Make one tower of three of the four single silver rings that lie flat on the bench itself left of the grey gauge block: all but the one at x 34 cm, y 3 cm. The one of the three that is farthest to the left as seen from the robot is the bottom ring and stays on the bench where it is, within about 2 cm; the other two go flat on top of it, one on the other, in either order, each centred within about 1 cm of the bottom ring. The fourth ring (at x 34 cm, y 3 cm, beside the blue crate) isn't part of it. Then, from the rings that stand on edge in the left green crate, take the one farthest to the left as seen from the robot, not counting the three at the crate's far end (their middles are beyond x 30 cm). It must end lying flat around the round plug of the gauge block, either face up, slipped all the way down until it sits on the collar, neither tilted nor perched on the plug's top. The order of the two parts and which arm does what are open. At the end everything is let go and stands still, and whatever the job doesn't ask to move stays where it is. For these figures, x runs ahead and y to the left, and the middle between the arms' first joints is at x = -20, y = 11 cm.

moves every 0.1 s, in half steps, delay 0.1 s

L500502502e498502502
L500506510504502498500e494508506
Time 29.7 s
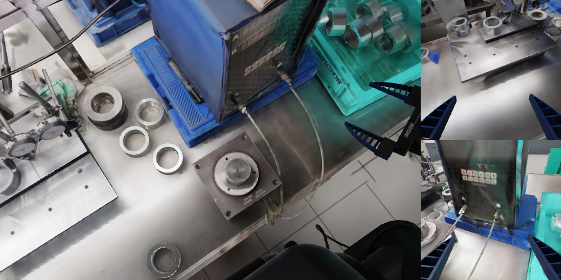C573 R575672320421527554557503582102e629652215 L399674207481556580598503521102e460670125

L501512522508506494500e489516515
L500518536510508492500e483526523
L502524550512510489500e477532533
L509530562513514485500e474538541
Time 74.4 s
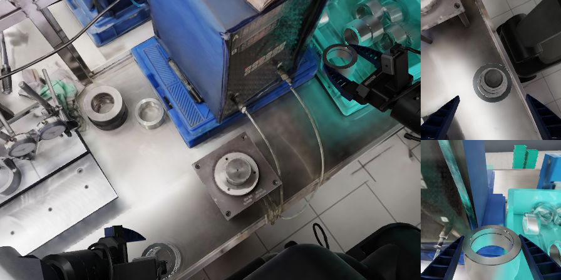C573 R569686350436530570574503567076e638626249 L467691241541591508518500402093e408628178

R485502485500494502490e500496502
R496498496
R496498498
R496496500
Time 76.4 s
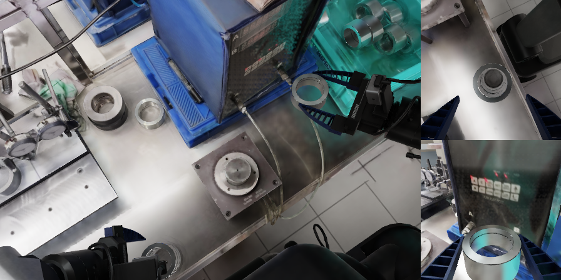C573 R548676323408517534535499594076e638625249 L467691241541591508518500402093e408628178

R474500409498462500490e500502500
R487500443498476500490e500502500
R495498480500492502490e500502500
R498496496
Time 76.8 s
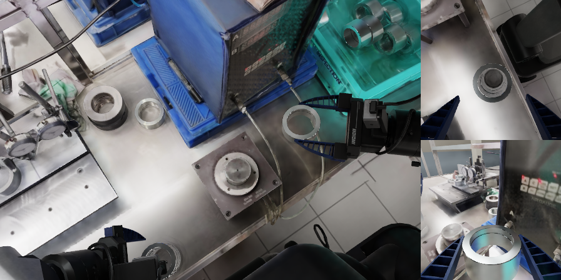C573 R545677311403518517518500598076e638625249 L467691241541591508518500402093e408628178

R498496500
hold
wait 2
R494500498e500504502
R476506491502500506490e500516502
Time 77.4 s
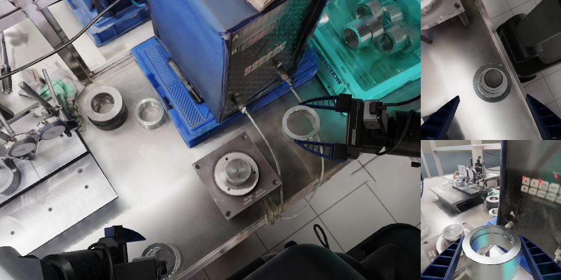C573 R544677311403518518518500598076e638627249 L467691241541591508518500402093e408628178

R453512478505502512490e500532504
R430516465505502516490e500546504
R416516452503502516490e498554508
R407512440501500516490e494558510
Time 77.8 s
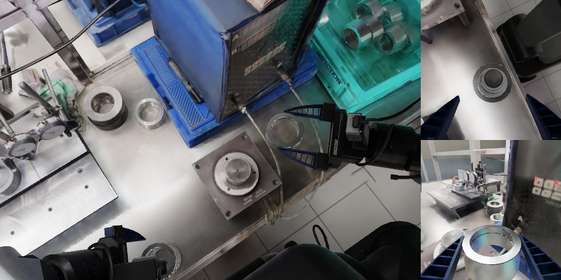C573 R532681306403509521521497598076e638634250 L467691241541591508518500402093e408628178

R407508430499496514490e493558512
R415504430497494512490e491552514
R433496439496494510490e491540514
R458494458498494506490e494524508
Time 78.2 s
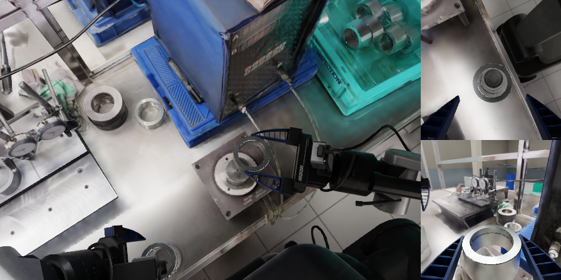C573 R517683293402502519519500598076e636642252 L467691241541591508518500402093e408628178

R481494479e496512504
R494496494
R496496496
R498496496
